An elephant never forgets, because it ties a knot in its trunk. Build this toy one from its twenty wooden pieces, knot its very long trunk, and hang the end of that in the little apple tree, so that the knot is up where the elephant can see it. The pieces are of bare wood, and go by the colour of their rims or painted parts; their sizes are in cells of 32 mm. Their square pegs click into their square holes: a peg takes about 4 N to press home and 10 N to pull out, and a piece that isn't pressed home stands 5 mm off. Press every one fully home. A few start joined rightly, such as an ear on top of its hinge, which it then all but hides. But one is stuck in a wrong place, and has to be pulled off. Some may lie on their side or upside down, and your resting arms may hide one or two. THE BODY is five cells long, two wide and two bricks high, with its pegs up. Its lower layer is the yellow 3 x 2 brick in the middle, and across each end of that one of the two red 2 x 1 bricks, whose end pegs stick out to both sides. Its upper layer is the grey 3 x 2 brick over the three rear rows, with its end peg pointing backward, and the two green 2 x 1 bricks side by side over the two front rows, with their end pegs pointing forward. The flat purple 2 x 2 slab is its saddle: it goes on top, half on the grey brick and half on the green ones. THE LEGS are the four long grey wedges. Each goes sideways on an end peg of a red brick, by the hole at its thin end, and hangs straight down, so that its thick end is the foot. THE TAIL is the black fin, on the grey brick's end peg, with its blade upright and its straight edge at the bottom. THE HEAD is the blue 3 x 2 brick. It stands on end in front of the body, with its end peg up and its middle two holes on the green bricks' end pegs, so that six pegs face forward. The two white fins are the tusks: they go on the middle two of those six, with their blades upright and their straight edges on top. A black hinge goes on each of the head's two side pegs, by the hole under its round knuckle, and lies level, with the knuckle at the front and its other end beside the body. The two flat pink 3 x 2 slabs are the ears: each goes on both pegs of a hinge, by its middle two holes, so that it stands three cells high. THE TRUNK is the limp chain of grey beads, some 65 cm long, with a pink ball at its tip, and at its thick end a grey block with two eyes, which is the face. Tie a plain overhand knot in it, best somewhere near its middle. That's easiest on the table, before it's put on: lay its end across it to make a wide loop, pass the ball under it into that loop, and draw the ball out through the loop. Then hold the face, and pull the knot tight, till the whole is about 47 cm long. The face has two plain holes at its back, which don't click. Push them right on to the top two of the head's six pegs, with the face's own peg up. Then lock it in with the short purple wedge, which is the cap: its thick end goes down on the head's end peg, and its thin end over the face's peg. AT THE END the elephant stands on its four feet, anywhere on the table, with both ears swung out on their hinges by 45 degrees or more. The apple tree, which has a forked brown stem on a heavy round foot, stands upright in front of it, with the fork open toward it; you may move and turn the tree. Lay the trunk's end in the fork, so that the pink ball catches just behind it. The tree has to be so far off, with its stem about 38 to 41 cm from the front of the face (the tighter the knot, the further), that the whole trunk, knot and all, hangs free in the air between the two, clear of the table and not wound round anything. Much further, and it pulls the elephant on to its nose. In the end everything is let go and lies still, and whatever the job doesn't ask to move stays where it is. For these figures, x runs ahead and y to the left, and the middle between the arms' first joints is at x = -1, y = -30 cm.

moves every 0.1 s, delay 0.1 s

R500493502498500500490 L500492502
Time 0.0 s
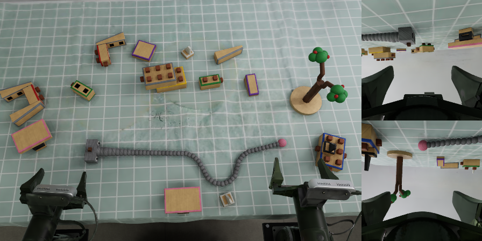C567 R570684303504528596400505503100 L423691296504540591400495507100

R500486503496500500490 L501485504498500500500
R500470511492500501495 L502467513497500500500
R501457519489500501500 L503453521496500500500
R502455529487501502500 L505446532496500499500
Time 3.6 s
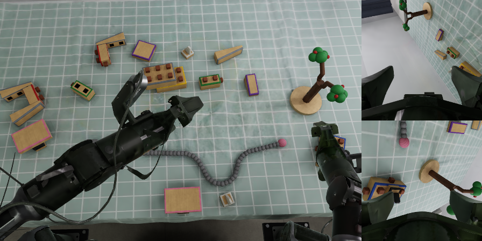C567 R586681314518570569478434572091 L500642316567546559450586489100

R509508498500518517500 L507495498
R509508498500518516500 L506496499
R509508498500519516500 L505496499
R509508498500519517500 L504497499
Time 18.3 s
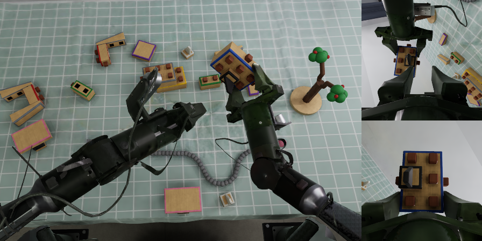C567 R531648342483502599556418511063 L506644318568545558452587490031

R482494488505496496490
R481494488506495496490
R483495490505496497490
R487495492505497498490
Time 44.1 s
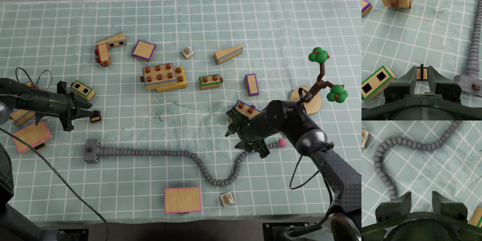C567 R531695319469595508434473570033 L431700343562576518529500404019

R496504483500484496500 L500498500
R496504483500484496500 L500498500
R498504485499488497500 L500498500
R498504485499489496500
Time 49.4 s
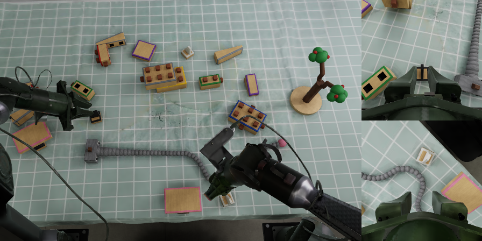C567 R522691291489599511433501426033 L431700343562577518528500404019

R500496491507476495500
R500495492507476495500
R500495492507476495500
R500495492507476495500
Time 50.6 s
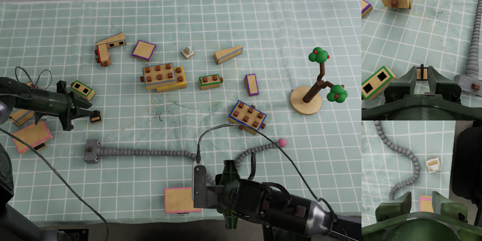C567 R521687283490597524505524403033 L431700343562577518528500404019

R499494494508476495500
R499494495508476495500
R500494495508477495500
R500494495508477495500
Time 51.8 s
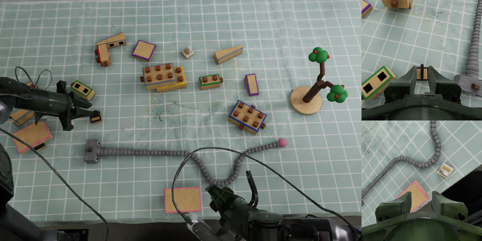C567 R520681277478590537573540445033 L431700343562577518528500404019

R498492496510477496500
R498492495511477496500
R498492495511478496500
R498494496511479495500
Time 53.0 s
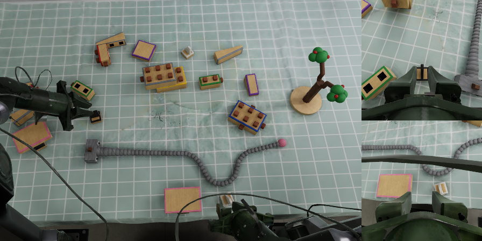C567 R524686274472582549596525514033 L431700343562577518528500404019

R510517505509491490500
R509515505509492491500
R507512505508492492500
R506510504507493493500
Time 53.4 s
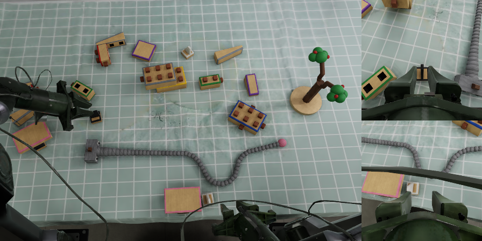C567 R527692276475580554596513525033 L431700343562577518528500404019

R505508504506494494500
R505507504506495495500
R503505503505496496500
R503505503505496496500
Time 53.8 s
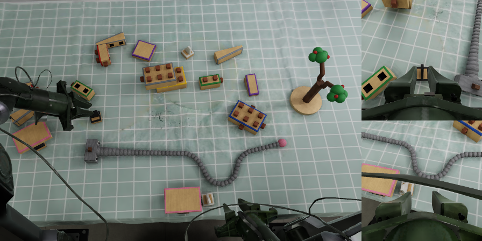C567 R529694276475579557595508531033 L431700343562577518528500404019

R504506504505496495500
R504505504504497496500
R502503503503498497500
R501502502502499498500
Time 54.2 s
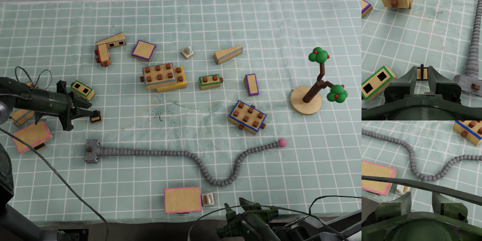C567 R530695277476577558594504534033 L431700343562577518528500404019

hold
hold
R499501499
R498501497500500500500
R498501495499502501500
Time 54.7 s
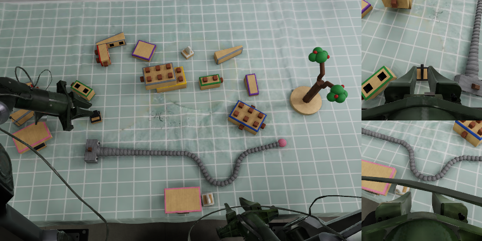C567 R530696277476577559594503535033 L431700343562577518528500404019

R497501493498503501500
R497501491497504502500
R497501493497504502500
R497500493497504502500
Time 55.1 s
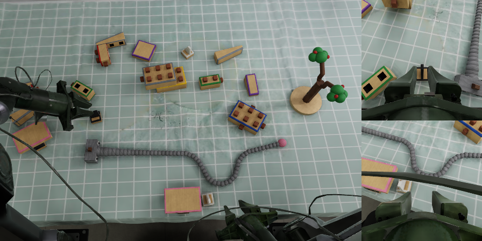C567 R530696276476578558594504533033 L431700343562577518528500404019

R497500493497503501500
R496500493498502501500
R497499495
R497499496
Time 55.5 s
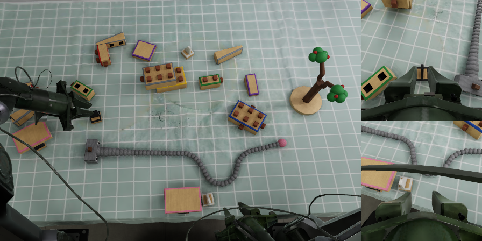C567 R529697274477579557595505531033 L431700343562577518528500404019

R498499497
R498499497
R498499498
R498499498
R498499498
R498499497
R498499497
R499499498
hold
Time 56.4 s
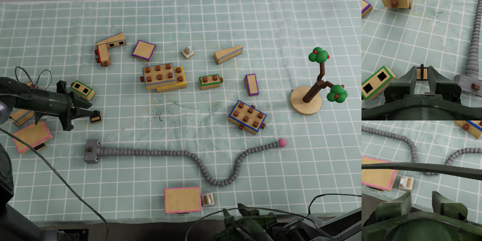C567 R529696274477579557595506531033 L431700343562577518528500404019

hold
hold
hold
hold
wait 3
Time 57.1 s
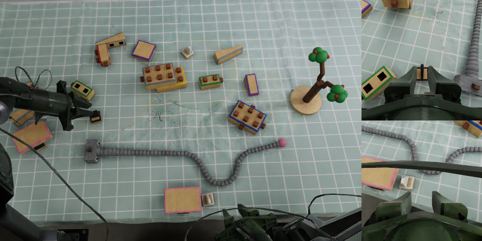C567 R529696273477579557595506530033 L431700343562577518528500404019

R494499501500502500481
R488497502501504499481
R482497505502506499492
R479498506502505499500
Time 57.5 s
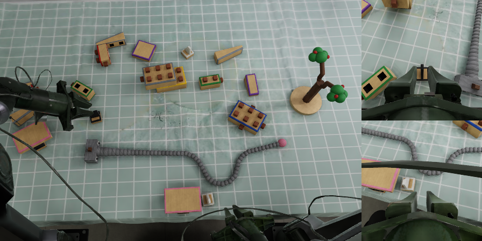C567 R527696274480579558596504527014 L431700343562577518528500404019

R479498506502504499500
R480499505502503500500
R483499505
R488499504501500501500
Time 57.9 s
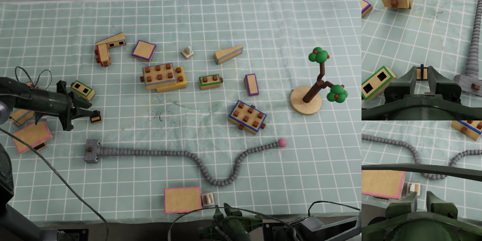C567 R521696275487577562598501520014 L431700343562577518528500404019

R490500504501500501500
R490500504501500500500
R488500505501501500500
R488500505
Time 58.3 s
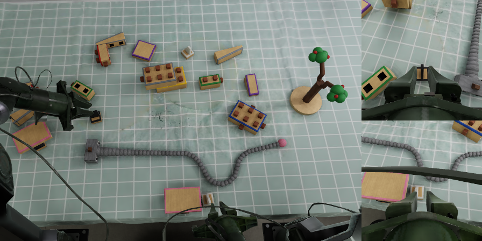C567 R519696276489577563598500518014 L431700343562577518528500404019

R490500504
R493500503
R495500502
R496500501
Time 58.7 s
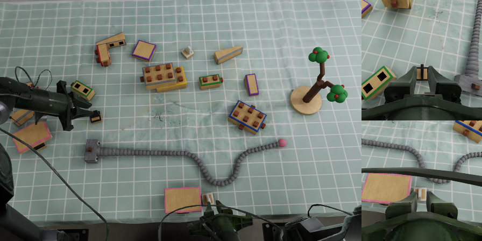C567 R517696277490577563599500516014 L431700343562577518528500404019

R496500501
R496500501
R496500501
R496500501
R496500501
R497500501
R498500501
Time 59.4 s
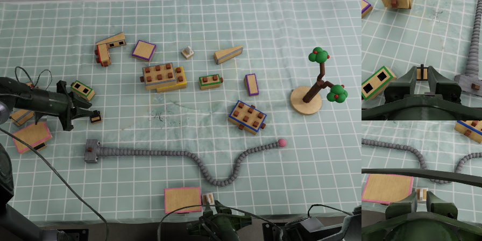C567 R516696277488577563598501517014 L431700343562577518528500404019

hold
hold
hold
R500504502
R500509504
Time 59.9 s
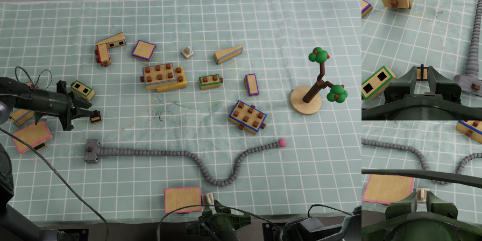C567 R516696277488577563598501518014 L431700343562577518528500404019

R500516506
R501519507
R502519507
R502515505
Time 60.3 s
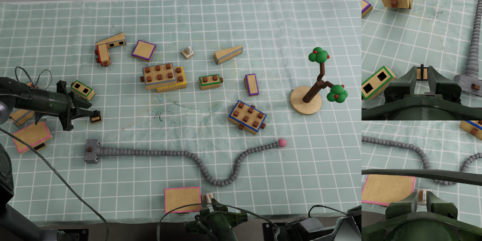C567 R515700279487577563598500519014 L431700343562577518528500404019

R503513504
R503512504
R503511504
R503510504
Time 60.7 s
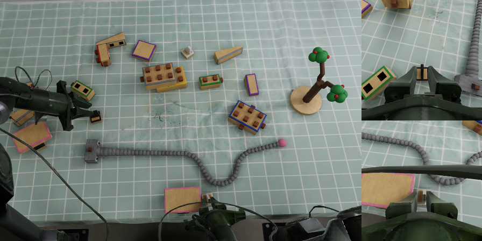C567 R515704280487577563598500520014 L431700343562577518528500404019

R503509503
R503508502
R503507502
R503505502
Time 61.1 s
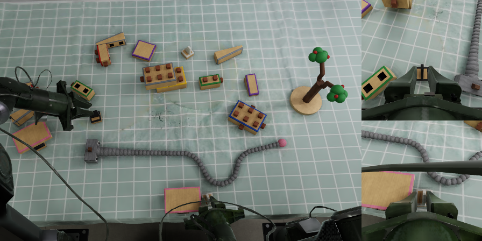C567 R515706281487577563598500520014 L431700343562577518528500404019

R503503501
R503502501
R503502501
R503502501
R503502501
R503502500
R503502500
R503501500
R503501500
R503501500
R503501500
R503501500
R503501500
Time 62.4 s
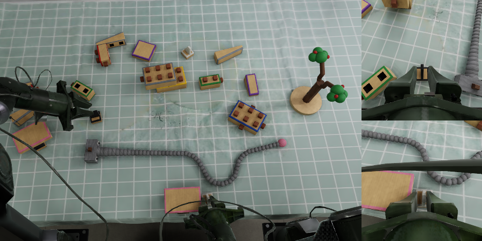C567 R515707281487577563598500520014 L431700343562577518528500404019

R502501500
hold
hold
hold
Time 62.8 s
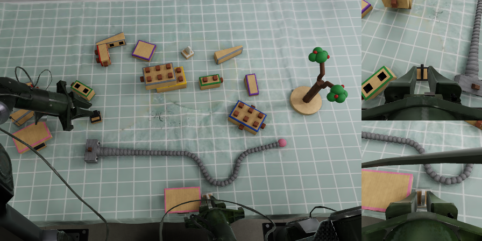C567 R515707281488577563598501518014 L431700343562577518528500404019

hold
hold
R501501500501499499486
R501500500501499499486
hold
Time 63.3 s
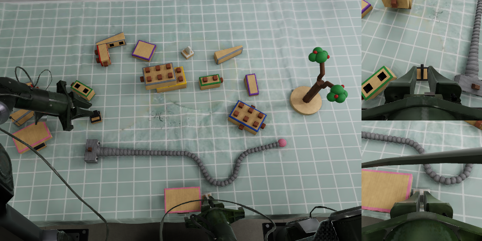C567 R515707281488576563598501518005 L431700343562577518528500404019

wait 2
R501496501
R501493501
R501481501
R500469501500502501496
R500462501498506504496
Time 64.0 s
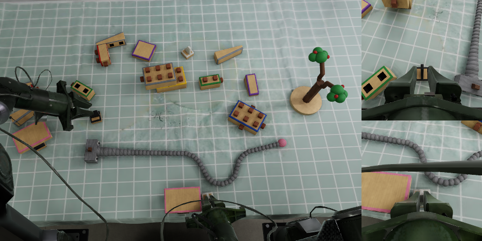C567 R516705282488576564598499519005 L431700343562577518528500404019

R501460500496510506496
R503466500493515508496
R504470500491519509496
R505478500491521510496
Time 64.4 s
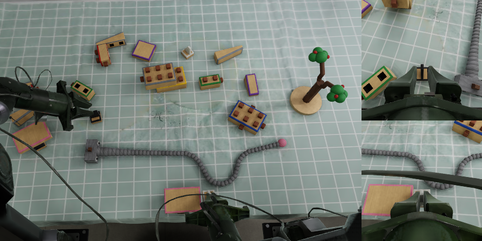C567 R516694282490578561599506508005 L431700343562577518528500404019

R506483500491521510496
R506490501491522510496
R506494502492523510496
R506498502493524510496
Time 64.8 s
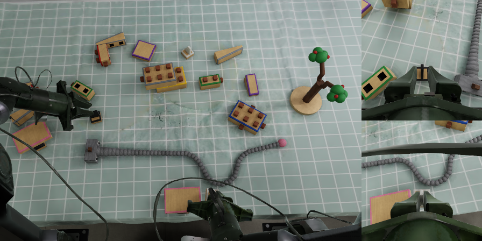C567 R518691282498584554597514482005 L431700343562577518528500404019

R505499503493525510496
R505499503493525510496
R504500502494525510496
R503501502494524510496
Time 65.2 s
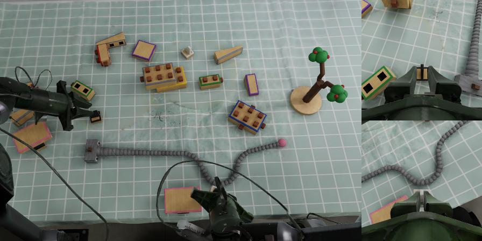C567 R521692283504587548588521456005 L431700343562577518528500404019

R503501502494524509496
R501501502494524509496
R500501501494525509496
R500501501495525510496
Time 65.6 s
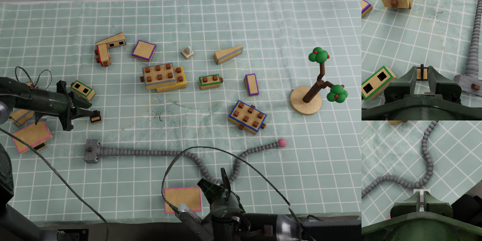C567 R523693284509590542571523434005 L431700343562577518528500404019

R499501502495525510496
R499501502495524509496
R497500502495524509496
R497500502495524510496
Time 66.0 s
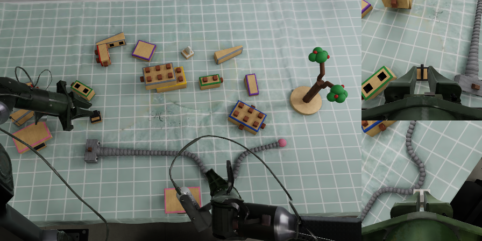C567 R525694285512593535552524418005 L431700343562577518528500404019

R496500502496525510496
R496500503496525510496
R495500503496525509496
R494499502497517507496
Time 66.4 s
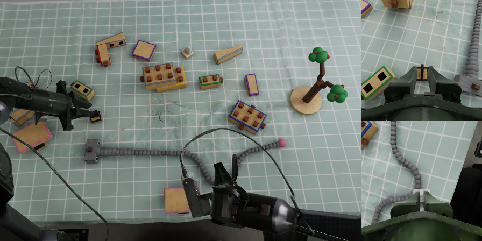C567 R526695286515595526523523405005 L431700343562577518528500404019

R493498501499509505496
R493497501500504504496
R493497501500502504496
R493497501500501504496
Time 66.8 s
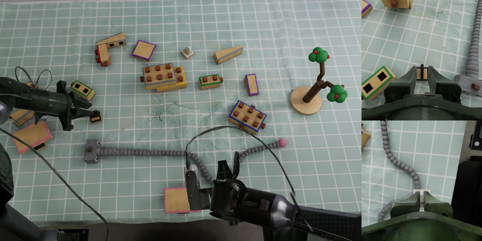C567 R526695286515596525517522404005 L431700343562577518528500404019

R493497501500501504496
R494497501500501503496
R494497501500502503496
R494497501500502503496
R494497501500501503496
R494497501500501503496
R494497501500501503496
R494497501500501503496
R494497501500501503496
R494497501500501503496
R494497501500501503496
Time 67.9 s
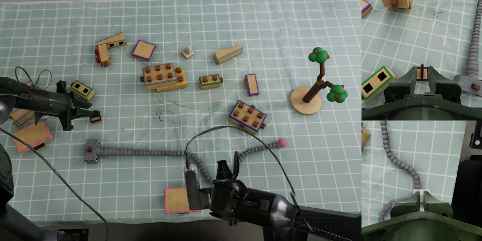C567 R526695286514596525516522404005 L431700343562577518528500404019

R496498501
R498499500
hold
hold
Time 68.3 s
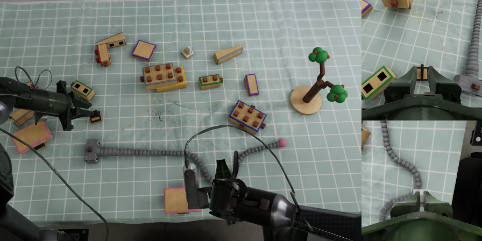C567 R525695286513596524515523404005 L431700343562577518528500404019

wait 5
R500499502499508502496
R500500503497516504496
R501501503497521505496
R502502503496522505496
R501503503496523505496
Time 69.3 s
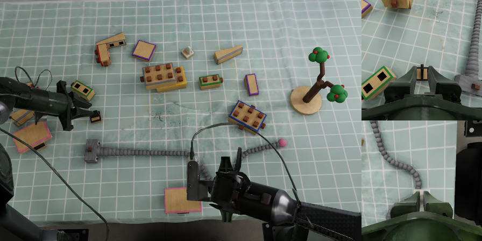C567 R525694287511597519494520402005 L431700343562577518528500404019

R501503504496523505496
R500503504496523505496
R500503504496523505496
R499503504496523505496
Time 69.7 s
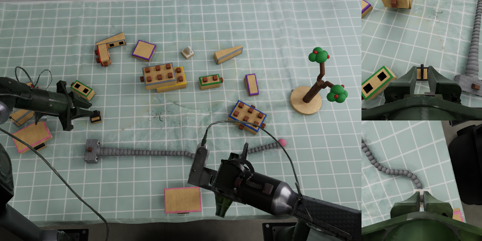C567 R525695289509599513467515407005 L431700343562577518528500404019

R499502504496523505496
R499502505496523505496
R499502505496523504496
R499502506496523504496
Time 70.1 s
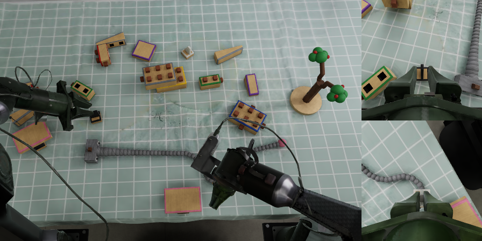C567 R525695290505600507443509418005 L431700343562577518528500404019

R499502506495523505496
R499501507495524505496
R499501507495523505496
R499501507496523504496
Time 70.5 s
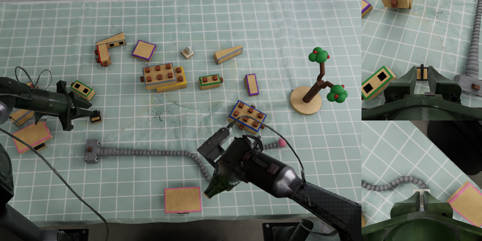C567 R525694293501600501423501437005 L431700343562577518528500404019

R499501507496523504496
R499501508496523504496
R499501509495523505496
R499500509495523505496
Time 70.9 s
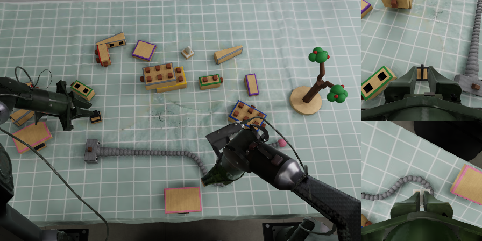C567 R524694295496600498410496456005 L431700343562577518528500404019

R499500509495523505496
R499499510495523504496
R499499510495523504496
R499499511495523505496
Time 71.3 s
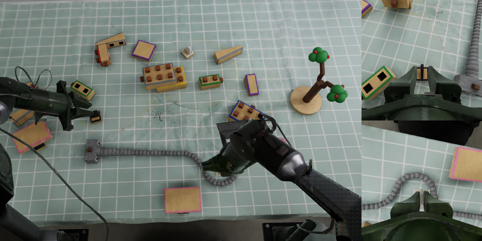C567 R524693299489599495402488486005 L431700343562577518528500404019

R500500511495523505496
R500499512495523505496
R500499512495523505496
R501499512495523505496
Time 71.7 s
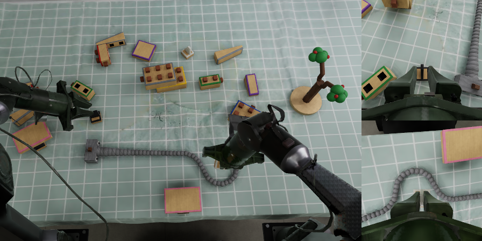C567 R524692302481598495402482513005 L431700343562577518528500404019

R501499513494523505496
R501498513494523505496
R501498514494523505496
R502498514494523505496
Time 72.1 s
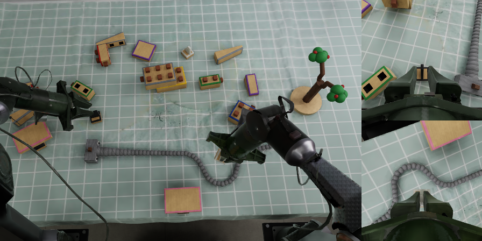C567 R525691306475597495409479536005 L431700343562577518528500404019

R503498514495523506496
R503497515495523506496
R503497515494522506496
R504497515494522506496
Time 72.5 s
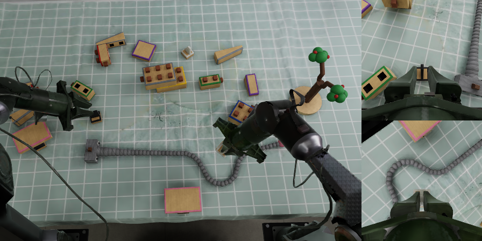C567 R525690311468595498424476560005 L431700343562577518528500404019

R505497515494522506496
R506497516494523507496
R506496516494523507496
R506496517494522507496
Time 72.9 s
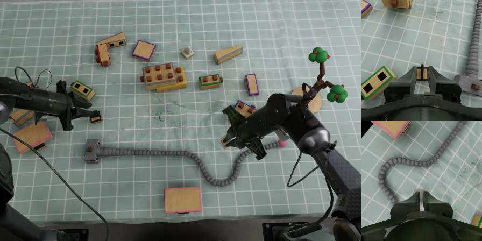C567 R528688317461592502447475581005 L431700343562577518528500404019

R507496517494522507496
R508496517494522507496
R508496517493522508496
R509495517493522508496
